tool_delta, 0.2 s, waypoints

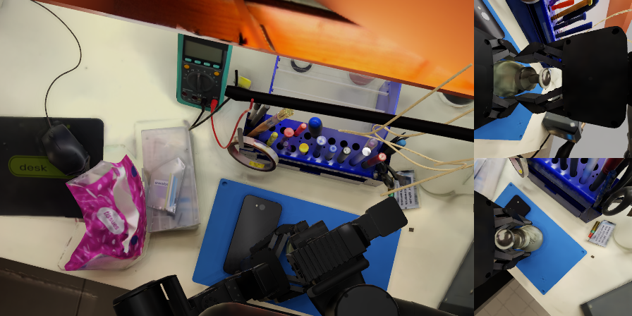R 119 983 -5, -1 100 -1, 47 -1 -88, 58. L 129 1023 -1, 85 31 42, 44 0 -90, 77. Camera 1051, 0 99 15, 100 0 0

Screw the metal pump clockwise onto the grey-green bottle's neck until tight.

R507499498500502450499 L500500500500500500459
